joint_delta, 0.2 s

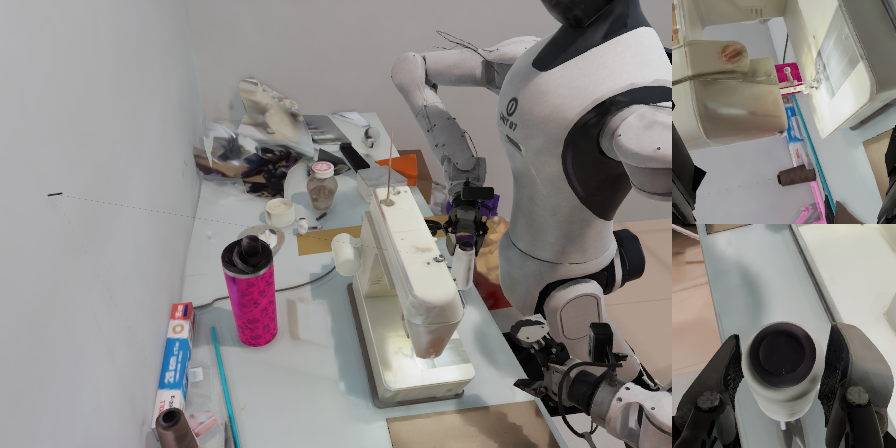R joints -5 -44 -53 -133 -34 30 -18, 181 31 143, 27 90 -33, 95 -30 -4, 47. L joints 30 9 29 -102 123 57 35, 201 330 156, 45 -85 -27, -13 24 -96, 110. Camera 585 813 819, -11 -80 -58, -99 13 0

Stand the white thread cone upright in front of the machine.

R492439535524519492525478 L500500500500500500500501
